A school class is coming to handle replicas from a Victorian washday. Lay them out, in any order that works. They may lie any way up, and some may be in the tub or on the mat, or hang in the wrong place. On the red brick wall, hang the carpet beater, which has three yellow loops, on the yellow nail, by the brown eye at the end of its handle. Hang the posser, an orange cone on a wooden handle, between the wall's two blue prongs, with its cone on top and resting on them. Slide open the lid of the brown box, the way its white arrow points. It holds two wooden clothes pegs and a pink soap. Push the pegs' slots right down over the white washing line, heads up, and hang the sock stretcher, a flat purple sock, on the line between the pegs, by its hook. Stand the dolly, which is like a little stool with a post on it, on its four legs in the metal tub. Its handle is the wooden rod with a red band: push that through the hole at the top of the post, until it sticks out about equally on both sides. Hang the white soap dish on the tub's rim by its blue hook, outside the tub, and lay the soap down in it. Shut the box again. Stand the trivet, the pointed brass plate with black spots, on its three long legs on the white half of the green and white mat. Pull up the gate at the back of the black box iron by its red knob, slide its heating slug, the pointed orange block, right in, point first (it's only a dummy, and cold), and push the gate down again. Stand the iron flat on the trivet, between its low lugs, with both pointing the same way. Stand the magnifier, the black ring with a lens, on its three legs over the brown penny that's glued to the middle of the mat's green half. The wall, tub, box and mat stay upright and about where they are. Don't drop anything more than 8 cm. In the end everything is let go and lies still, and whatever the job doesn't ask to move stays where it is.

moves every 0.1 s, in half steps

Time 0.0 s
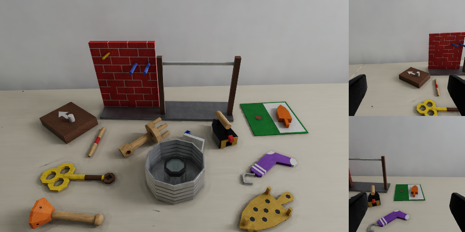C539 R569553294498507600600500502100 L416552292495505600600508505100

L505506506489502484460
L510512513477502470460
L520522523456500442461
L530528530441498423480
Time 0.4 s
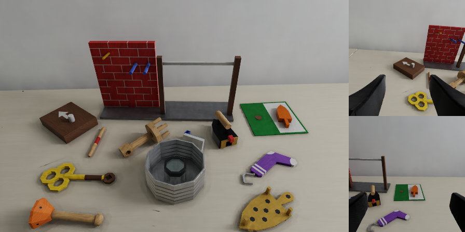C539 R569553294498507600600500502100 L418554294497522598599491505050

L541540536429488411493
L548550539421480408500
L551556536421470418500
L539542524442472444500
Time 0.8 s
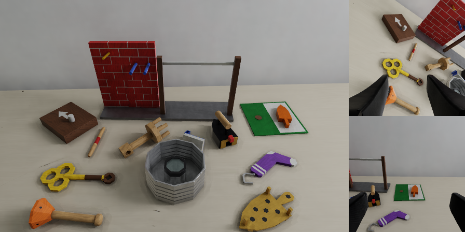C539 R569553294498507600600500502100 L425562300508559580583451527047

L536548525437466450500
L545564527425454453500
L560578527413444449500
L567592518408430459500
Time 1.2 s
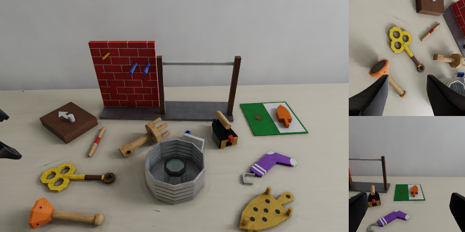C539 R569553294498507600600500502100 L432573305510585551557453567047

L568600509407426470500
L567602498414424485500
L560602490421428495500
L541582488446450502500
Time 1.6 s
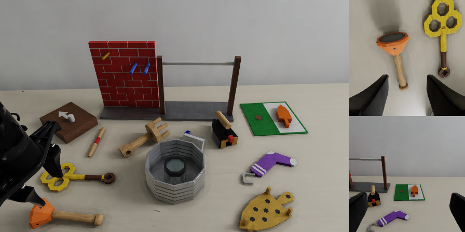C539 R569553294498507600600500502100 L442588306506599513524486596047

L525568486468470503500
L513538490484486501500
L508518493493494500500
L505508496
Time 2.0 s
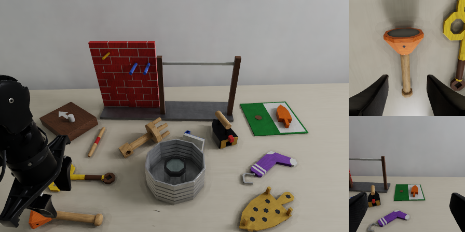C539 R569553294498507600600500502100 L444596305504600500512499599047

L507506498
L505504496
L504504498
L504504498
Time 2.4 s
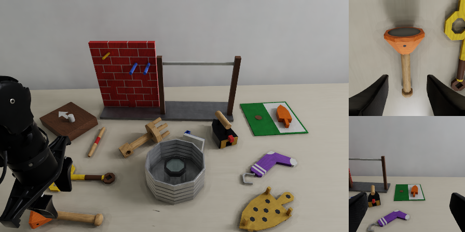C539 R569553294498507600600500502100 L444596305504600500511500599047

L503502500
hold
hold
hold
L506518499500494500484
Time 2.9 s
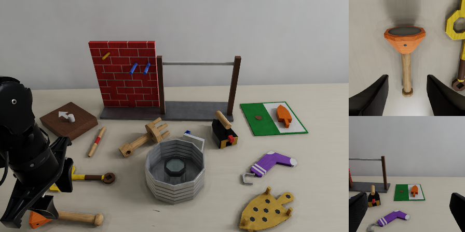C539 R569553294498507600600500502100 L445597305504600499511500599043

L510536497500490500484
L508558496500490500492
L505570494
L500564493
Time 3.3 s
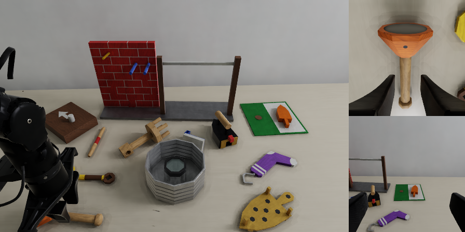C539 R569553294498507600600500502100 L446606305504600500506500600031

L499552494
L499530494
L498514493
L498506493
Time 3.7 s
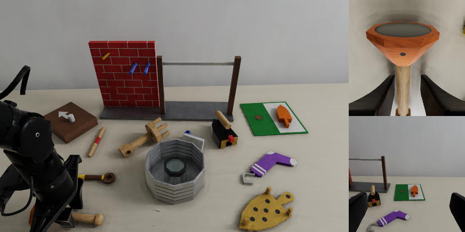C539 R569553294498507600600500502100 L447610305504600501506499600031

L496504492
L496504492
L497504490
L496504492
L496502495
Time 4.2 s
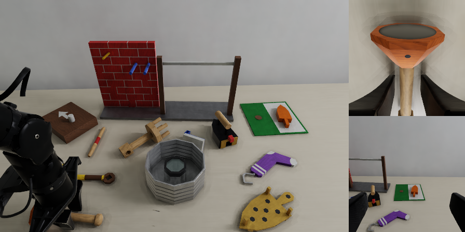C539 R569553294498507600600500502100 L446610305504600500506500600031

hold
hold
hold
L500500500500502500469
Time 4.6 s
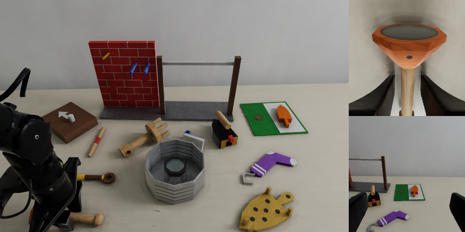C539 R569553294498507600600500502100 L446611304504600500506500600024

L500500500500502500469
L500500500500500500483
L500500500500500500486
L500500500500500500486
L500500500500500500486
L498472503502502501490
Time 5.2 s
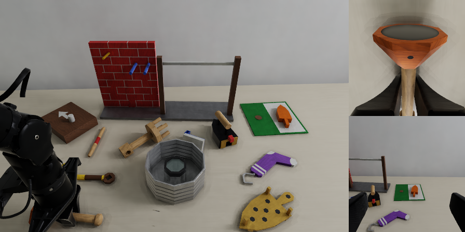C539 R569553294498507600600500502100 L446611304504600499506500600014

L495446504
L498438546525532504490
L501440591548562503490
L513448625567588508490
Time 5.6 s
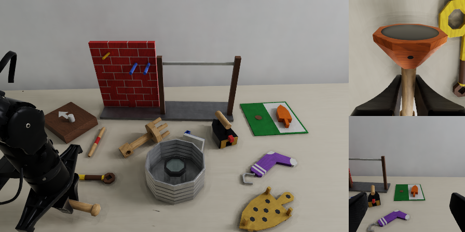C539 R569553294498507600600500502100 L446604310504599510525489596014

L526448645577598511490
L540440650582600514490
L550434650585598517490
L560428643587594521490
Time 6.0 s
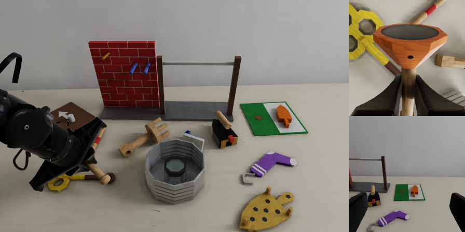C539 R569553294498507600600500502100 L452597332514588546571459557014

L566424638589592525490
L575418629592588527490
L581412626597584531490
L580410620602574531490
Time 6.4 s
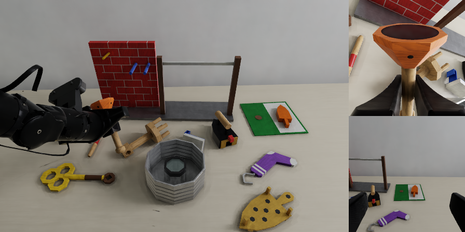C539 R569553294498507600600500502100 L463589352533563571591458495014

L576410615606570532490
L563422605603558533490
L552434597600546530490
L535450579573528520490
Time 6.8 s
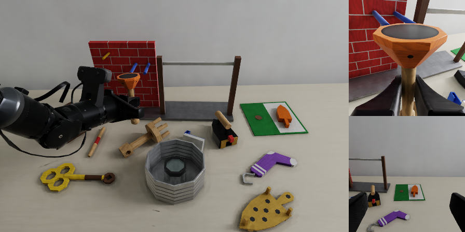C539 R569553294498507600600500502100 L473582368550531581586489451014

L519462567547516511490
L510466543526508502490
L506468525516504499490
L504472511511504498490
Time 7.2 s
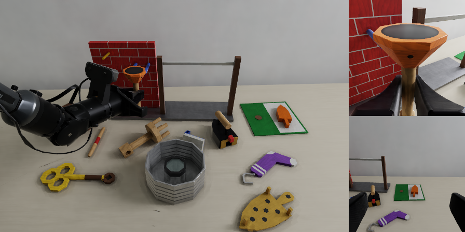C539 R569553294498507600600500502100 L475582374552523582584498446014

L504472508510502497490
L504472508510502497490
L504472508510502497490
L502476507508502499490
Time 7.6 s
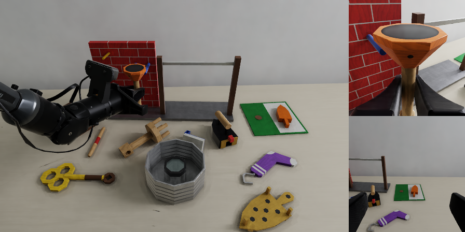C539 R569553294498507600600500502100 L475580375553521582584499446014

L501484506
L500490503
L500494500
L500496500
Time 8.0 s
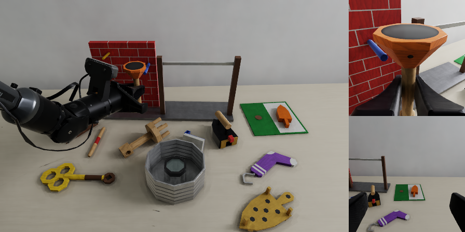C539 R569553294498507600600500502100 L475579375554520582584500445014

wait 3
L500494513
L504488525501500498490
L503492540
L503506542
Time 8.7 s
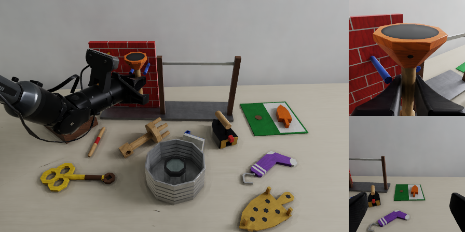C539 R569553294498507600600500502100 L477574380555515582583502444014

L500520533494498501490
L496526529493496500490
L490524530493494500490
L490526530491494498490
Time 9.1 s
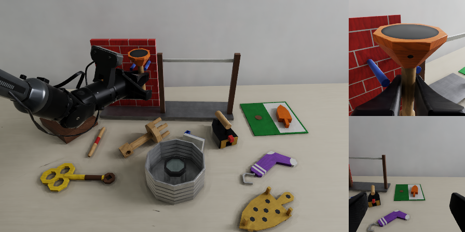C539 R569553294498507600600500502100 L478575384555515582583502444014

L490528527490496500490
L490520523493496500490
L497508518
L500520507
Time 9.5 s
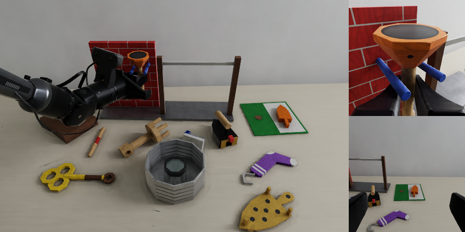C539 R569553294498507600600500502100 L476577387554517583584501445014

L501524506
L500522503
L502518501
L502512501
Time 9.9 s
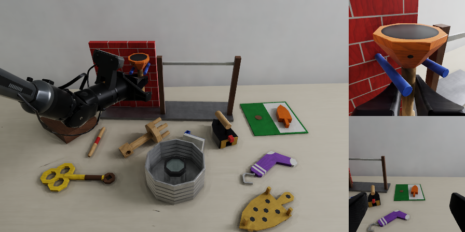C539 R569553294498507600600500502100 L476579387554518583584501445014

L502510501
L500510500
L500510500
L500508500
L500506500
hold
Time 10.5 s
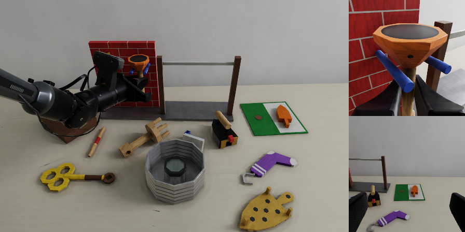C539 R569553294498507600600500502100 L476580388553518583584501446014

hold
hold
hold
L500500500500500500514
L500500500502502501514
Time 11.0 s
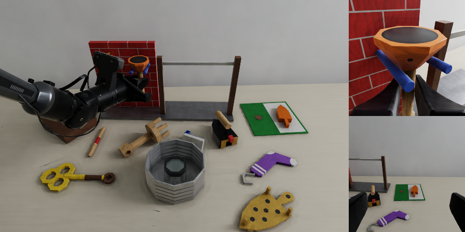C539 R569553294498507600600500502100 L476580388553518583584500446021

L500500500502500501511
hold
L500504500
L500504500
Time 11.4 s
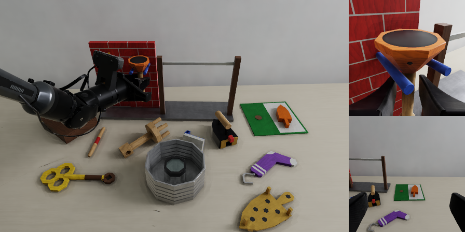C539 R569553294498507600600500502100 L476579388553517583584501446027

L500504500
L488502483
L475498466
L462492441497498500500
L447478430497496500500
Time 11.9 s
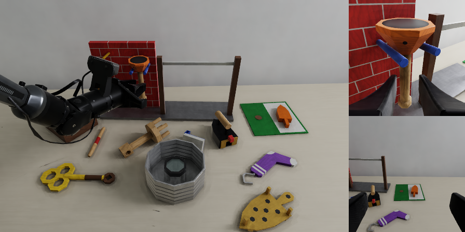C539 R569553294498507600600500502100 L473581381553520582584500446027

L423488447477480510500
L404504465457466520500
L373526479438450526500
L347542480426440525500
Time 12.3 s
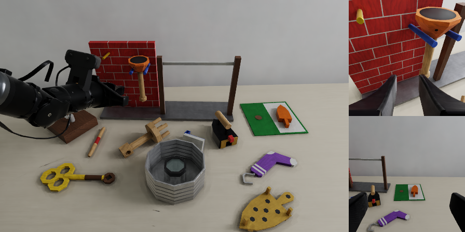C539 R569553294498507600600500502100 L457581376534544583592501462027

L334546470421434518500
L334538465420430513500
L360524457430438507500
L387516450436448502500
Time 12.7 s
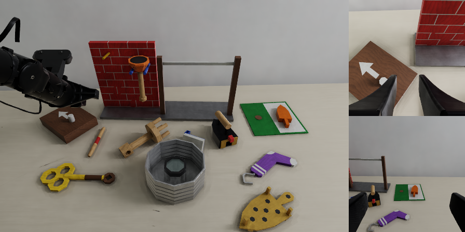C539 R569553294498507600600500502100 L432587371501577564600500498027

L429518464456466499500
L458524483471480498500
L480524493484490501500
L490518493490496500500
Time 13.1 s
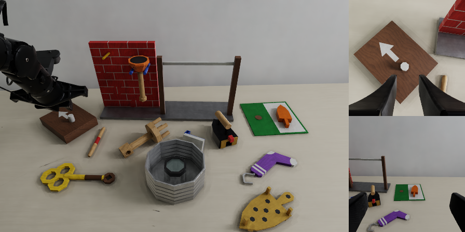C539 R569553294498507600600500502100 L426589368495586552600500510027

L493510492494498501500
L494504495
L494504495
L494504495
